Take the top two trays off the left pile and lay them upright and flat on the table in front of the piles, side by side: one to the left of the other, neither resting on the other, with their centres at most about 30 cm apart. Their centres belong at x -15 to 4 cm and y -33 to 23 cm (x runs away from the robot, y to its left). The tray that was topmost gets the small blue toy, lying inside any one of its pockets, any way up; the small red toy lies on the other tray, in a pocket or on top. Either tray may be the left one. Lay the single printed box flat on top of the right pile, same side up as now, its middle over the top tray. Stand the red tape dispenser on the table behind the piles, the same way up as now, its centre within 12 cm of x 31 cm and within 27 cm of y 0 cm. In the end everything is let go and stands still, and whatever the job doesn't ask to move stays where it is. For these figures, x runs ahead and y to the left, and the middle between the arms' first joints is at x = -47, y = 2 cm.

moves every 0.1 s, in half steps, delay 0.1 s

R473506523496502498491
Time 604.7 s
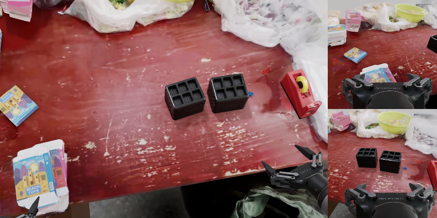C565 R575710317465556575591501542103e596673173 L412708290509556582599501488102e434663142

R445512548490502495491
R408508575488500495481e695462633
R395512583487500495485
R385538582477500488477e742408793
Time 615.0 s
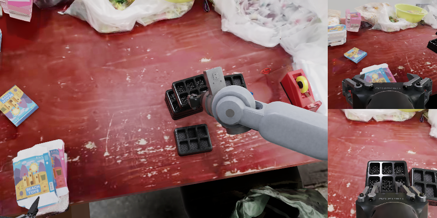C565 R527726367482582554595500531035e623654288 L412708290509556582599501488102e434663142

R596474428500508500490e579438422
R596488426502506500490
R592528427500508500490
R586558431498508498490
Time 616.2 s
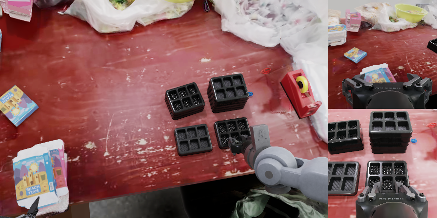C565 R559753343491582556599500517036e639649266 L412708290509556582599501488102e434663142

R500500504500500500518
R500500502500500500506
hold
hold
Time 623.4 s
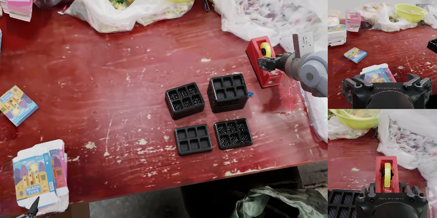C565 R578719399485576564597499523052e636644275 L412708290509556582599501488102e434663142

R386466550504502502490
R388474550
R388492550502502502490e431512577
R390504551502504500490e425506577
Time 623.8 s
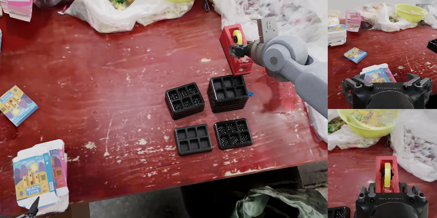C565 R556716408486575564598500522052e624650289 L412708290509556582599501488102e434663142

R405530546
R409550541502502500490
R434580531500504500490
R451598523500506500490
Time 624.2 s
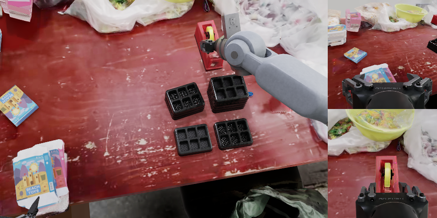C565 R537723416487574565598500520052e609654301 L412708290509556582599501488102e434663142

R475606511e448530517
R485602506e457528509
R499572506
R502548504
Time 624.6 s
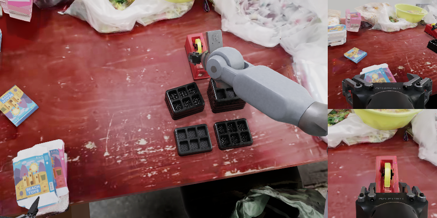C565 R532743418488575565598500518052e599661304 L412708290509556582599501488102e434663142

R500518504502502500525
R498502504502502500525
R500500500500500500520
R500500500500500500506
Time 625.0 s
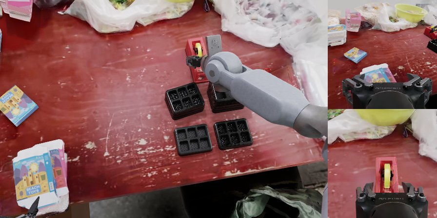C565 R532747419489574566599500517073e598662304 L412708290509556582599501488102e434663142

hold
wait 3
R503482488
R504464478
R502438466
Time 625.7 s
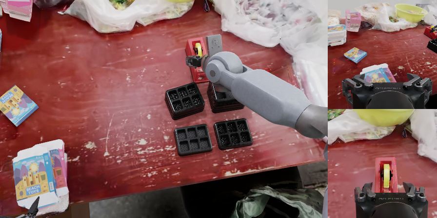C565 R533745417490574566599499516075e600661303 L412708290509556582599501488102e434663142

R500424460
R529424451496476498500
R558434442493452493500
R607452443493448489487
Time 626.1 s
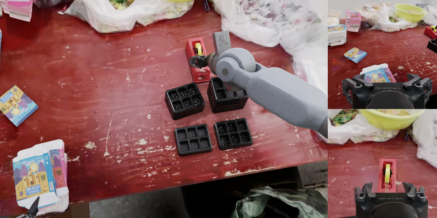C565 R536732408482576562596499528075e611654298 L412708290509556582599501488102e434663142

R613470442491446491487e590402447
R619490440489446489479e569410453
R628496447489448487486
R626512447489450489481
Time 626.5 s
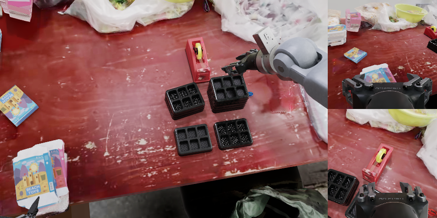C565 R556726396465581546576496565057e628638289 L412708290509556582599501488102e434663142

R626522449489450489488
R612552454489450489487
R597574462489450489492
R548588479489456491495
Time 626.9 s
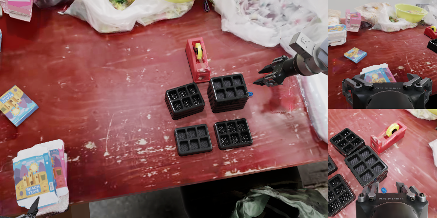C565 R577733385456586525545497589040e631633287 L412708290509556582599501488102e434663142

R511590495491464491500
R494556499494480495500e458536538
R502524498498496498500e487520509
R506502503
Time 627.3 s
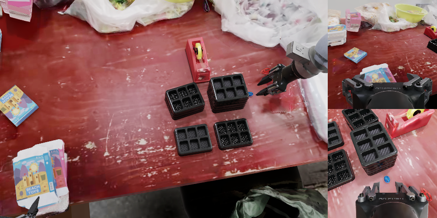C565 R580746383456589511524500597037e622638296 L412708290509556582599501488102e434663142

hold
hold
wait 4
R484530498498502500500
R468558501498504500500
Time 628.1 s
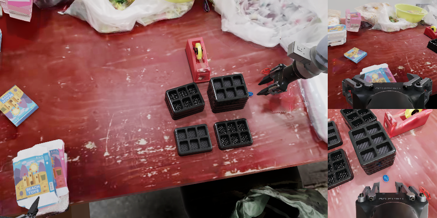C565 R580746384456589512526500597037e622639296 L412708290509556582599501488102e434663142

R468560499
R482542502
R495518506
R500506504
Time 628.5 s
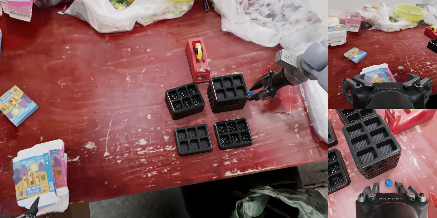C565 R575756384456589512527501596037e618643298 L412708290509556582599501488102e434663142

hold
hold
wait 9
R500502498500500498470
R500502498500500498470
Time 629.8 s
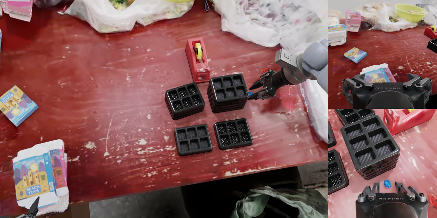C565 R575756384456589512527500596033e617644299 L412708290509556582599501488102e434663142

R500502496500500500479
R504502498500500500491
R504502498500500500491
R504502498500500500491
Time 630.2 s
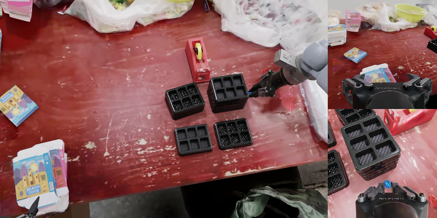C565 R574756384456589512527500596017e618644298 L412708290509556582599501488102e434663142

R504486498
R504470498
R502450502
R497438506
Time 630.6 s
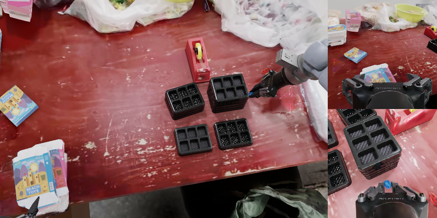C565 R575753383457589512527501596017e619642298 L412708290509556582599501488102e434663142

R497456506
R497478506
R500492502
R500494502
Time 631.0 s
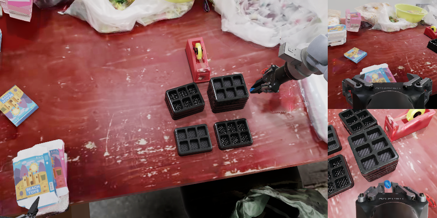C565 R575747383456589512527500596017e622638296 L412708290509556582599501488102e434663142

R500494504
R500494504
R502494504
R502494504
R500494504
R500494504
R500494504
R500494504
R500494504
R498456502500494500490
R496420500500490500490
R482384496504486500490
R470372483502482500490
R436394457502480502490
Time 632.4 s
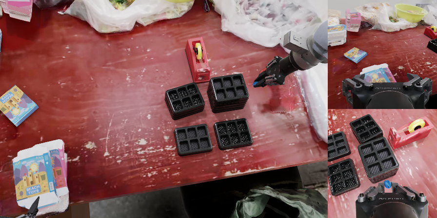C565 R573732382456590508519501598017e625633294 L412708290509556582599501488102e434663142

R414424437502480502490e527488471
R398484417500478500490e518512478
R390522416502478502490
R397560411498478502490
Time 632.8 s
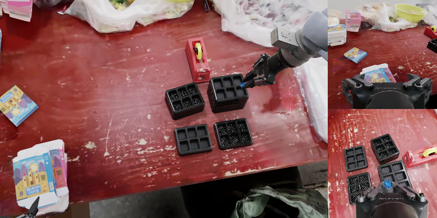C565 R557721370455589503506499600017e628630291 L412708290509556582599501488102e434663142

R406572416498478500490
R414586420498478500490
R416592423498478500490e472554517
R436586439498482500490e472556515
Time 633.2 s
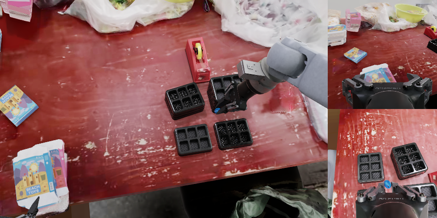C565 R539736355456590497491499600017e625635293 L412708290509556582599501488102e434663142

R449572454498486502490
R476538481500492502490
R493514493
hold
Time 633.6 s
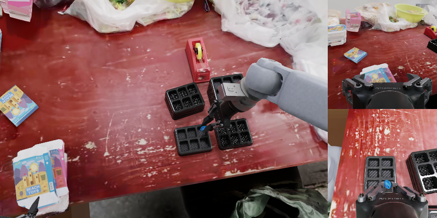C565 R531747347456589492483500598017e621643295 L412708290509556582599501488102e434663142

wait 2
R498520498
R498540496
R501542494
R500532496
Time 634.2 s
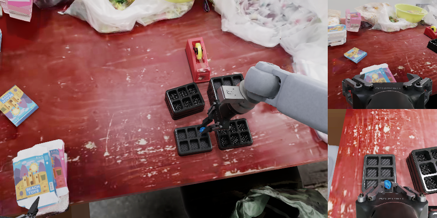C565 R531752347455589492483500598017e620644296 L412708290509556582599501488102e434663142

R500514500500502500514
R500506498500502500506
hold
hold
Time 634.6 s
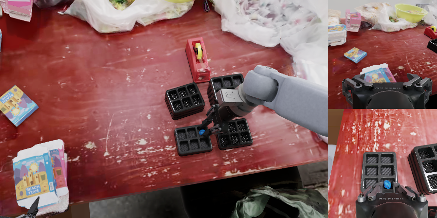C565 R531755348455589493483499599024e620646296 L412708290509556582599501488102e434663142

hold
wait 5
R500474500
R500448500
R512410515502516502500
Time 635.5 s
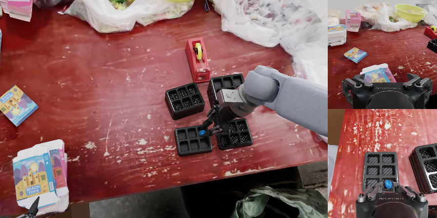C565 R531752346456589492484501599023e621645294 L412708290509556582599501488102e434663142

R528392525504534504500
R562402543506544505504
R585418553506546505500
R606444566504548504510e547488433
